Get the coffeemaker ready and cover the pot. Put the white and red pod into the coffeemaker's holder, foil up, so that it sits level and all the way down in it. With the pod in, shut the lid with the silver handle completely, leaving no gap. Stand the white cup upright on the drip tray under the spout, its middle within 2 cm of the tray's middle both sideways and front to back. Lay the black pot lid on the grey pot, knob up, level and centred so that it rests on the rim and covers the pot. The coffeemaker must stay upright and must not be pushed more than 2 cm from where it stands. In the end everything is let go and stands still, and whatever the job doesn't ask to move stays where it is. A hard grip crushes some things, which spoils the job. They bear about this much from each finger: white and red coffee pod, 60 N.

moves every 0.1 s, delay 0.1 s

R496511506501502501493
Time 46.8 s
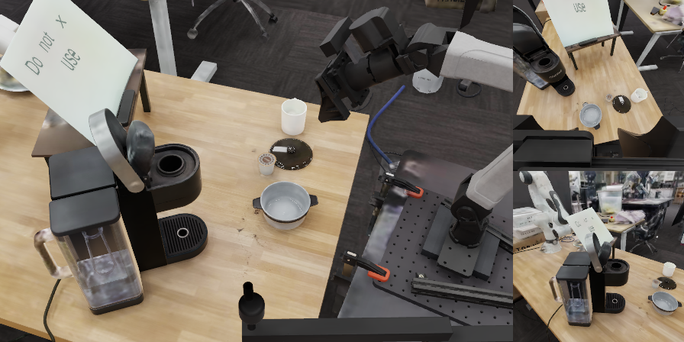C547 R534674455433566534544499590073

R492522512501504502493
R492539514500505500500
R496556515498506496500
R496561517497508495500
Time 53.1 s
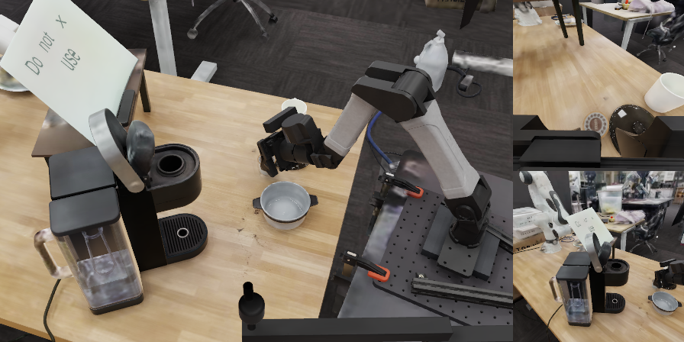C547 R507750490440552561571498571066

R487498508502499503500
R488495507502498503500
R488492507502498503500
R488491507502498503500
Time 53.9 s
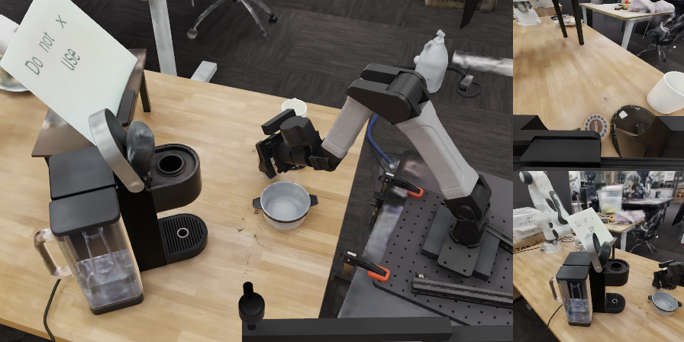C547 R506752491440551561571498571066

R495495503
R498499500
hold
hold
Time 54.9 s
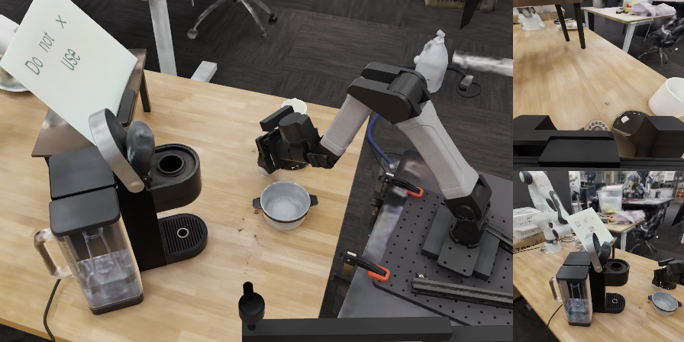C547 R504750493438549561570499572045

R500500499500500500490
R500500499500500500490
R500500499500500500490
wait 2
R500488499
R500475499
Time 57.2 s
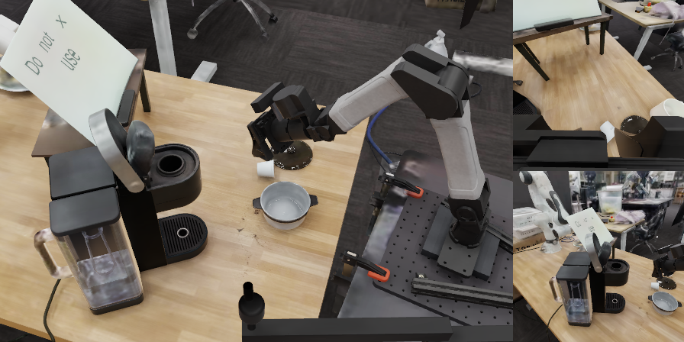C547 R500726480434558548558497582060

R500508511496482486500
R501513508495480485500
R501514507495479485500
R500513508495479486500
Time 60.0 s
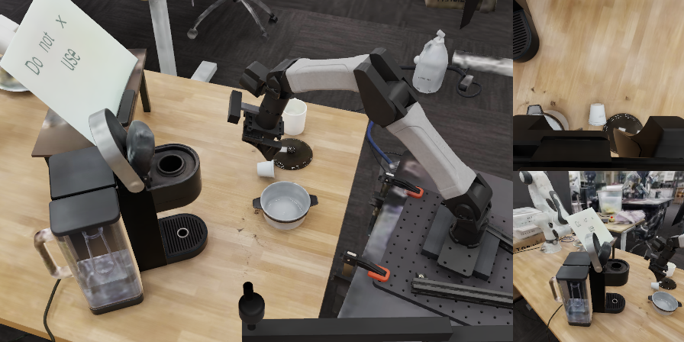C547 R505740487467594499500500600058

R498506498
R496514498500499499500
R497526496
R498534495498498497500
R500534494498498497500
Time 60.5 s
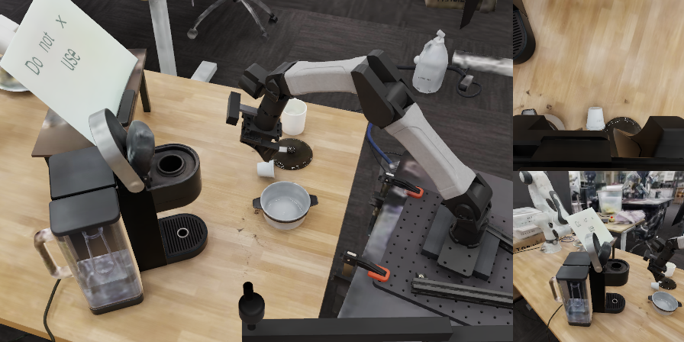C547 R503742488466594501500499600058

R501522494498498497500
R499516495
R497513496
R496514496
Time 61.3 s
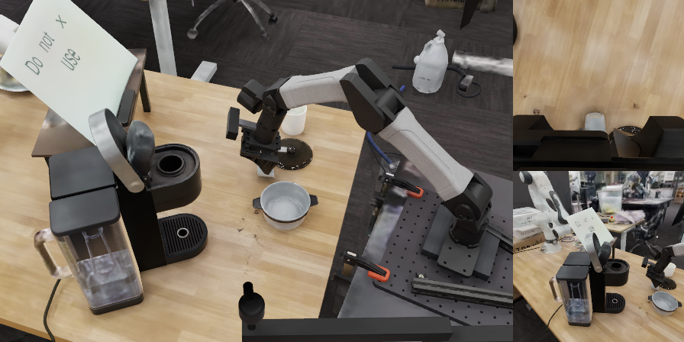C547 R503755488468595499499501600058

R498513494
R498511493
R498508494
R497504494
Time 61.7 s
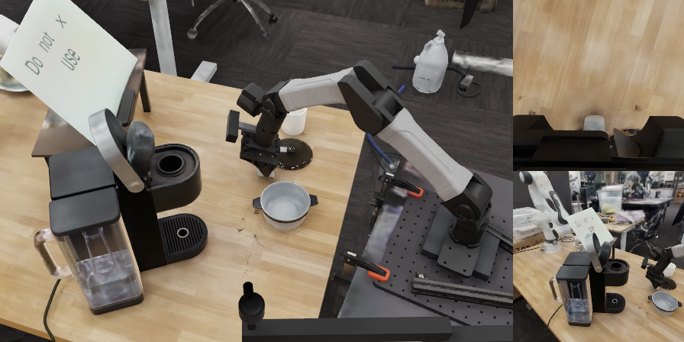C547 R503757488468595499499501600058

R498504494
R498503495
R498504494
R498503495
R499503496
R500502499
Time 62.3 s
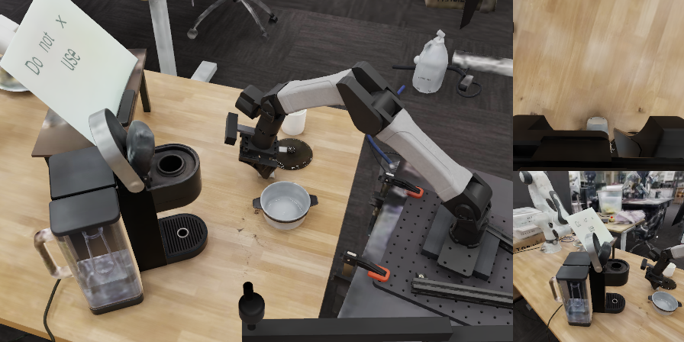C547 R502758487469595498498501600058

hold
hold
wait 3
R501499501500500500468
R501499501500500500468
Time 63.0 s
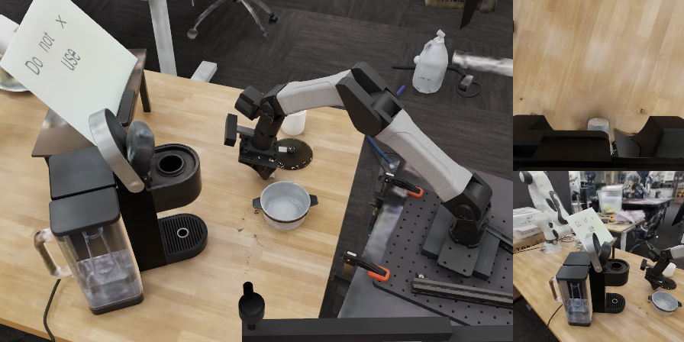C547 R502758487469595498498501600058

R500499500500500500482
hold
hold
hold
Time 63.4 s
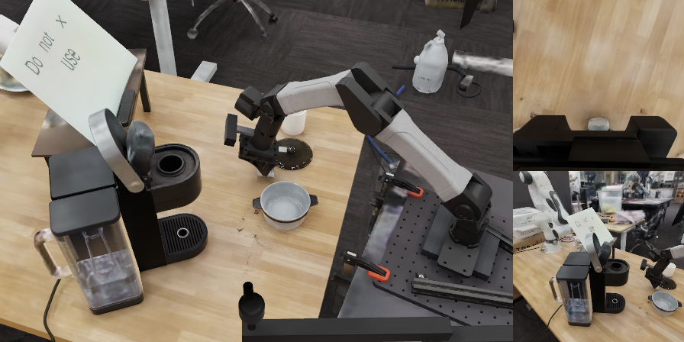C547 R502758487469595498498501600031

R501499500500500500506
hold
R500493500
R500486499500499500500
R499482498501491500500
R496479498502483502500
R492480499502477503500
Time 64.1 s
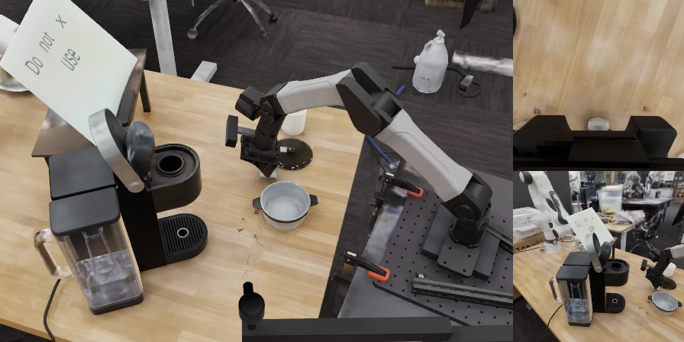C547 R504758485472596495494503600031

R490480498502473504500
R487482498503472505500
R489488496503471504500
R491494494502470503500
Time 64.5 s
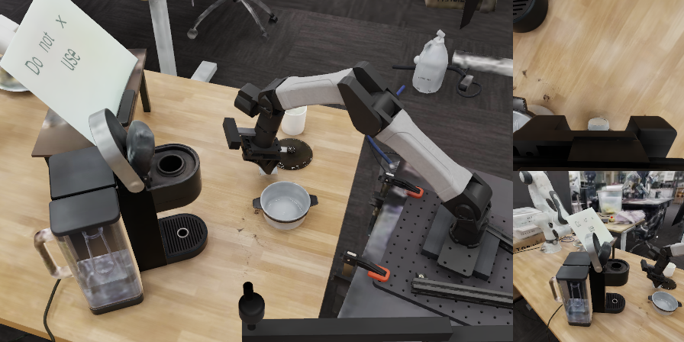C547 R503755484473596488471503596031

R490499494502470503500
R492505496501478503500
R495511496501485501500
R499514496500491500500
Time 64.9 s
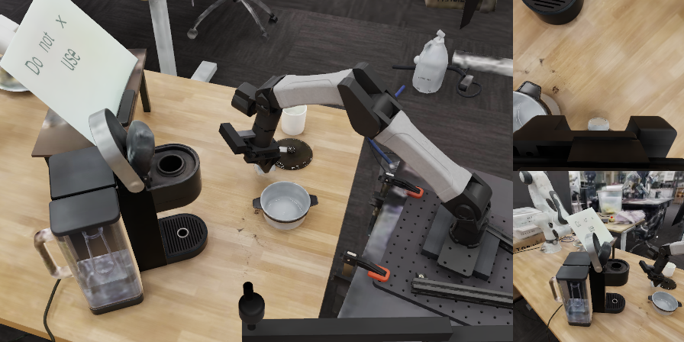C547 R501753483474595483448501586031

R499513496500494500500
R498512497500496500500
R499510496
R500509496
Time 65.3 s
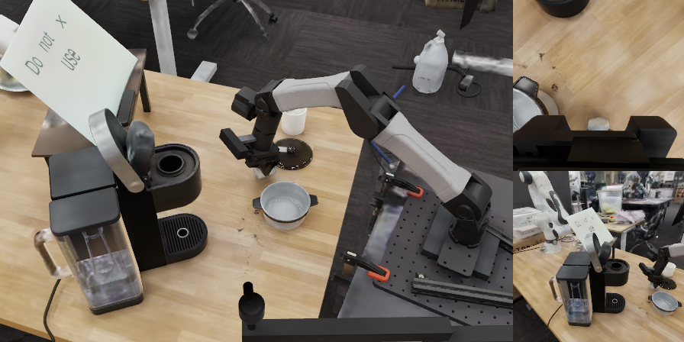C547 R501756483475595482444501583031

R499506496
R500505496
R499505496
R500505496
R500505496
R501504497
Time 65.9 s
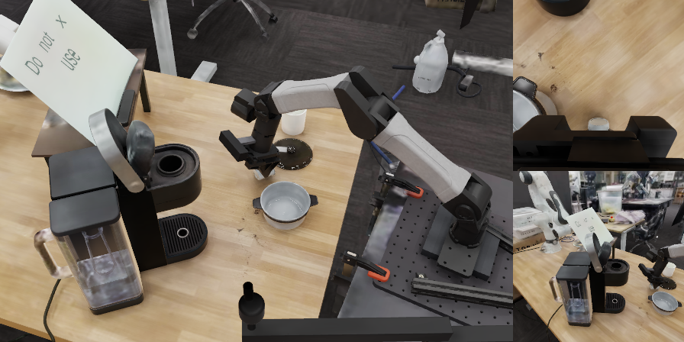C547 R500757482475595482443500582031

R502504498
R502503499
R502502499
R502501499
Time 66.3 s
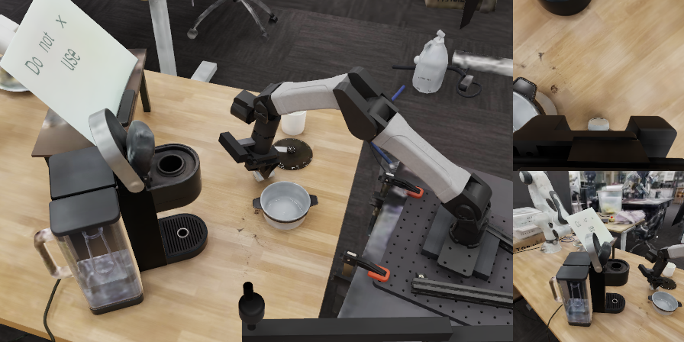C547 R500758482475595482442500582031

R502501499
R502501499
hold
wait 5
R500499500500500500529
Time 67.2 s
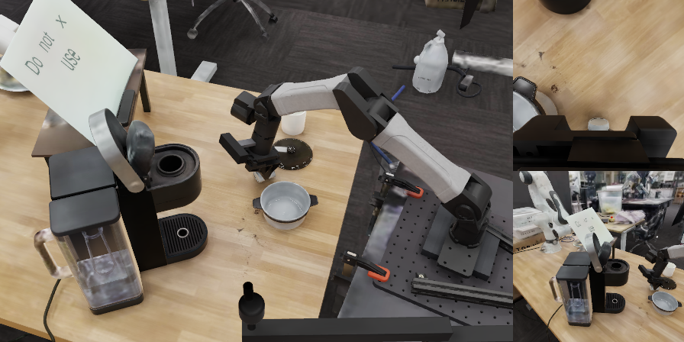C547 R501758482475595481442501582031

R500499500500500500529
R500499500500500500519
hold
hold
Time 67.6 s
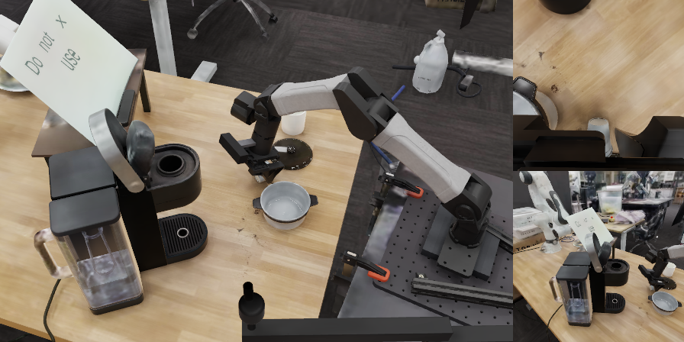C547 R501758482475595481442501582062

hold
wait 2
R500490500
R500481500
R499466503499500503500
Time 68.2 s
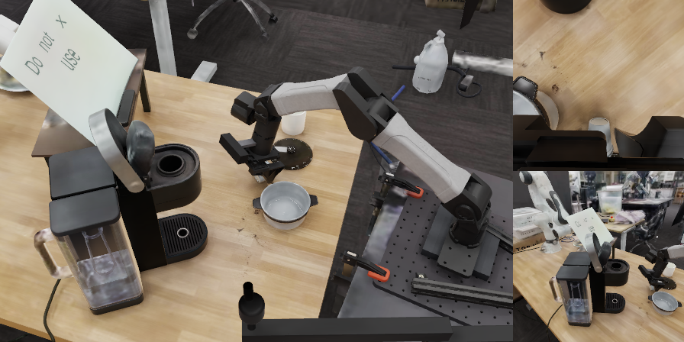C547 R502758481477595480442503582061

R495451507500501507500
R494441508499508507500
R495432509499516506500
R500440507499523505500
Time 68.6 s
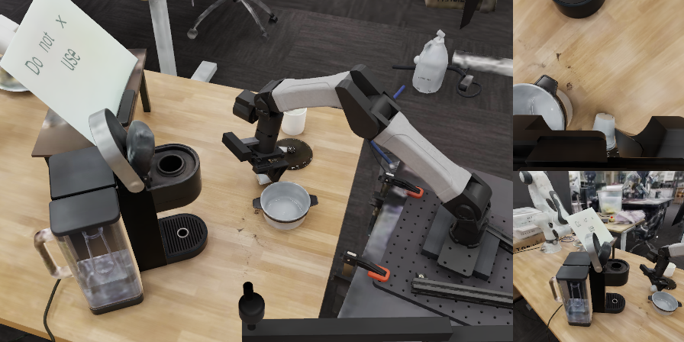C547 R505753477480595475444510582061

R505450504499527504500
R511463498497528501500
R514475495495529499500
R509482498490543496500
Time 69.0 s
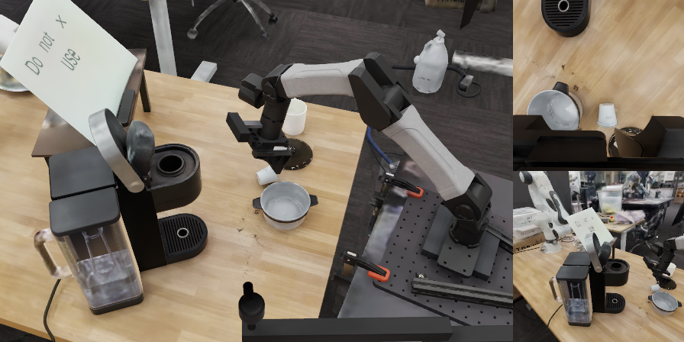C547 R508744477475594477463513592061

R504482502486557493500
R499480506483568491500
R494482508482573490500
R493490507480575489500
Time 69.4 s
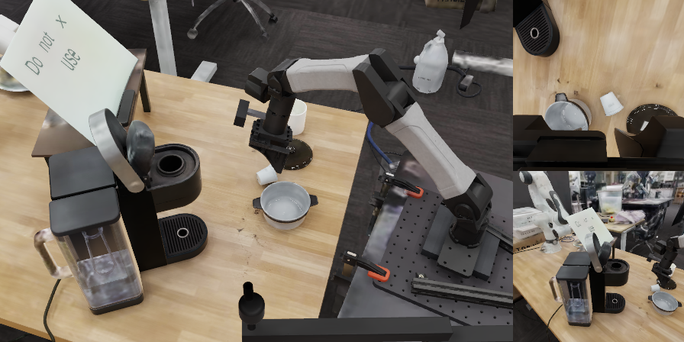C547 R511741477472594478514527595061

R495498503477576487500
R496500502476577486500
R495498502476577486500
R495498502476577486500
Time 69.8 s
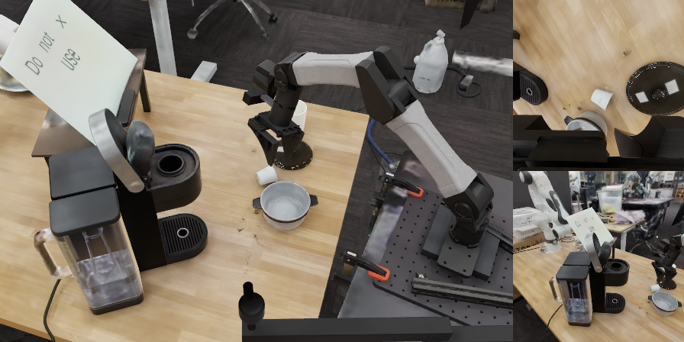C547 R512740478470593481576536555061

R496497502476577486500
R494489505478577487500
R491480509480577488500
R485473518486564492500
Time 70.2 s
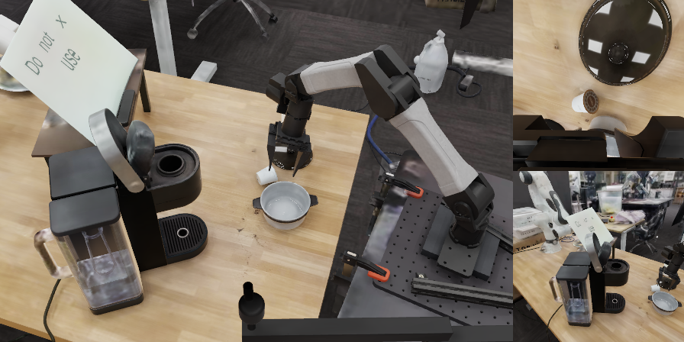C547 R515747475474594479596522481061

R481473526491551496500
R484476525496533499500
R487480524497525500500
R487481524499520501500
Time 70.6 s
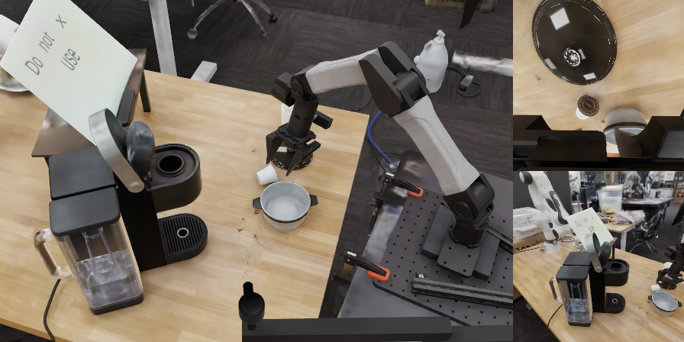C547 R513746476474594480580509440061

R486481525500518501500
R488484524500516501500
R491488519500512501500
R493492518499512500500
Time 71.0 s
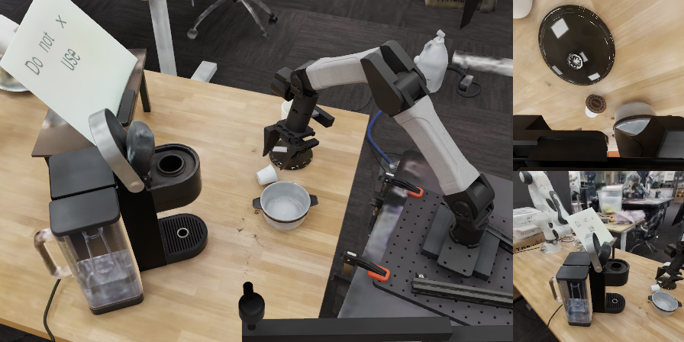C547 R510743480472594483569507428061

R493495518498513499500
R492496520498515499500
R494498517499512500500
R496498514499509500500
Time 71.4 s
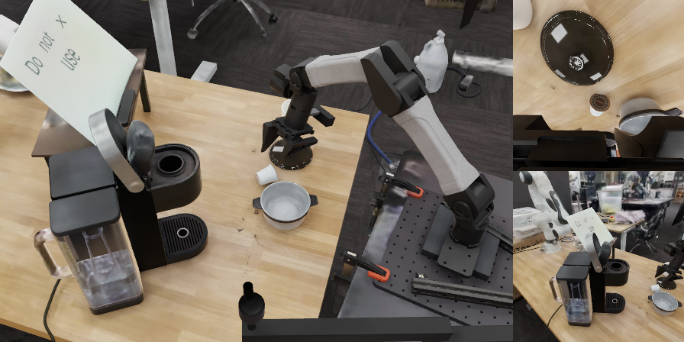C547 R509742482472594483562505421061

R498498512500506500500
R497498511500505501500
R498498511501504501500
R498498511501504501500
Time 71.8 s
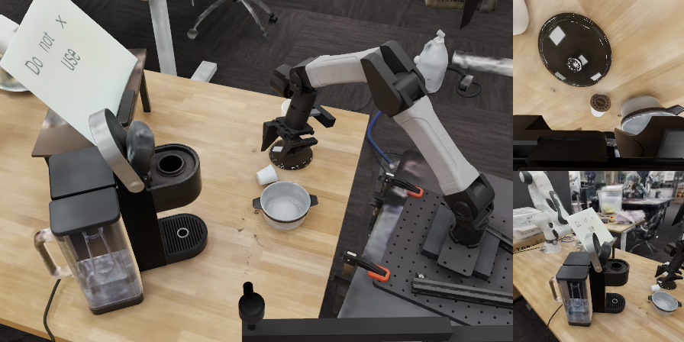C547 R509742482472594483559503419061

R498498510501503501500
R498498507
R499499503
hold
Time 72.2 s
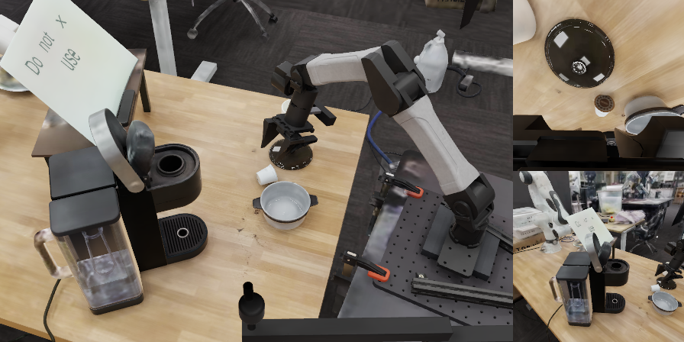C547 R508742485471594485556504417061

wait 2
R500503496500503500500
R501506492500506500500
R506514485498511499500
R509516480497514498500
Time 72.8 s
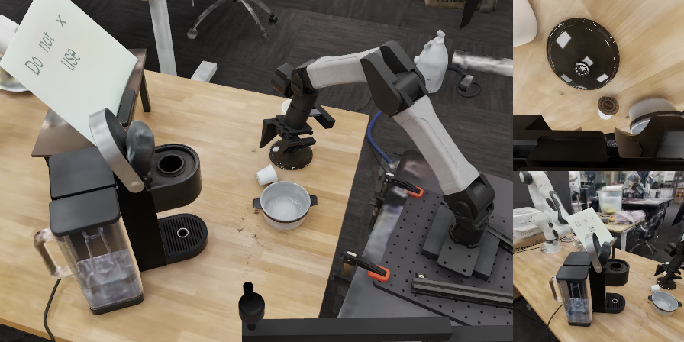C547 R507744486468594487554507416061

R505509486499511499500
R499501492501506500500
R496495498503502501500
R498498498
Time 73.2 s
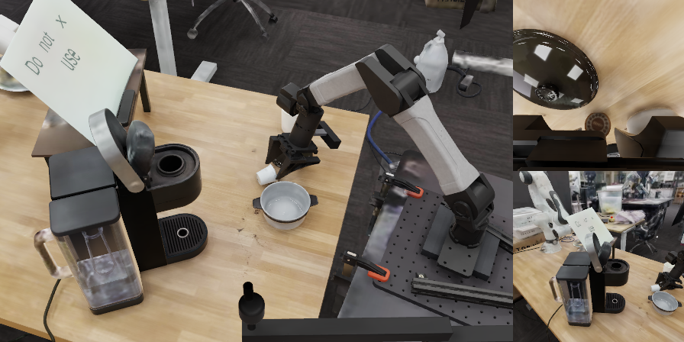C547 R510754482468594487543502410061

R501502496
R502506494
R503507493
R505510492
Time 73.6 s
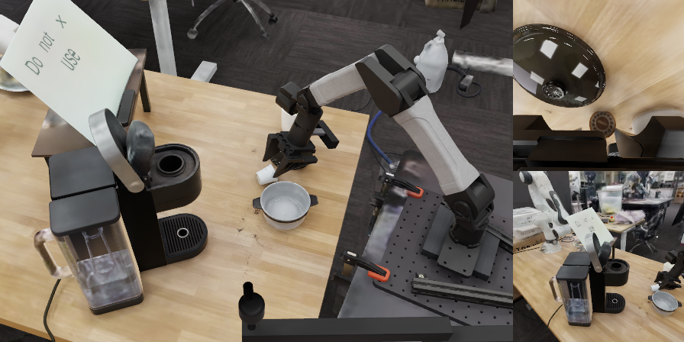C547 R508754483466593490542506410061

R506513491499500497500
R506516490499500496500
R507519489498499496500
R507517489498499496500
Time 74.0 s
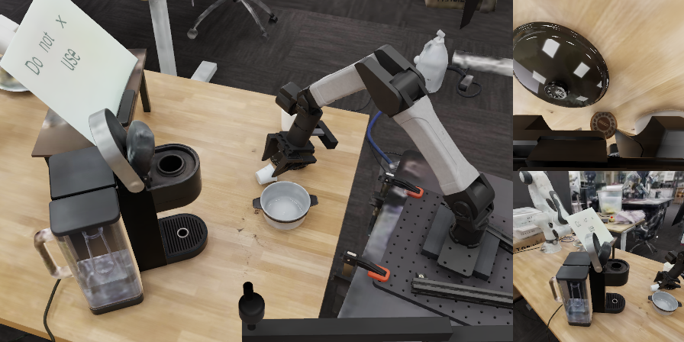C547 R508755484465593491542507409061

R507513489498499496500
R506509490499499497500
R505507491500499497500
R505507490499499497500
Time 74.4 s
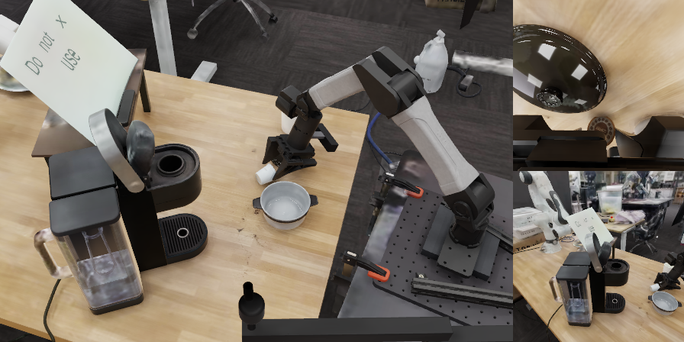C547 R508757484466593490542506409061

R506507490499499497500
R504505492499499497500
R502503495
hold
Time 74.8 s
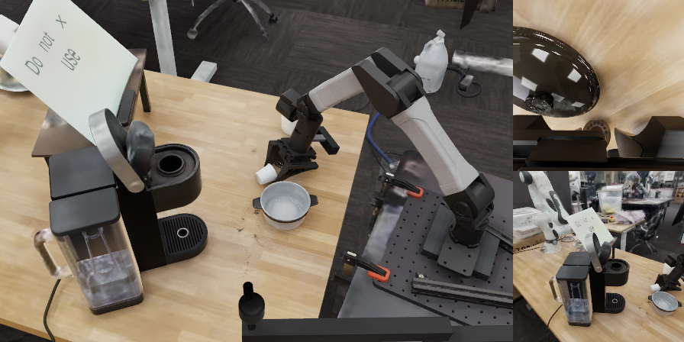C547 R509759482468594489543504410061

hold
hold
hold
hold
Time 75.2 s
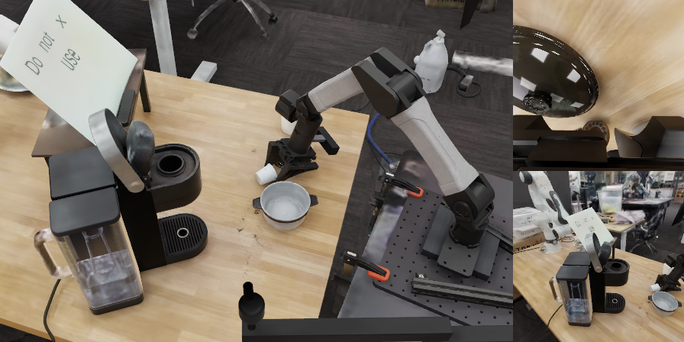C547 R510759481468594489543504410061

hold
R500499503501495500500
R500499506501491500500
R497498509502491502500
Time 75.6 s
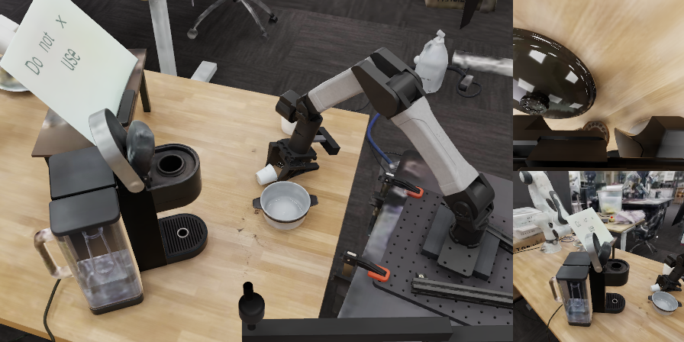C547 R511759480470595487544501410061

R494497510503493503500
R495496508502496503500
R496496508502498503500
R497497508502499503500
